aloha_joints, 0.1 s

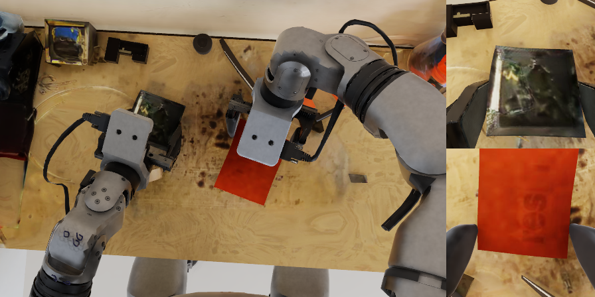R joints -86 -35 98 33 21 -41 74, 216 -44 36, -49 17 -85, 33 94 0, 75. L joints 3 24 -9 -38 -24 57 5, 241 108 28, 72 -26 -64, -33 -94 2, 70. Camera 158 -1 699, 7 1 -100, 0 -100 -1
[0.058, 0.411, -0.152, -0.670, -0.414, 0.996, 0.095, 0.86, -1.502, -0.605, 1.705, 0.581, 0.369, -0.715, 1.300, 0.92]

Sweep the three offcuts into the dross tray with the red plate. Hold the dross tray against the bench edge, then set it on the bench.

[0.135, 0.419, -0.128, -0.740, -0.411, 0.946, 0.092, 0.36, -1.459, -0.650, 1.683, 0.576, 0.481, -0.623, 1.286, 0.42]
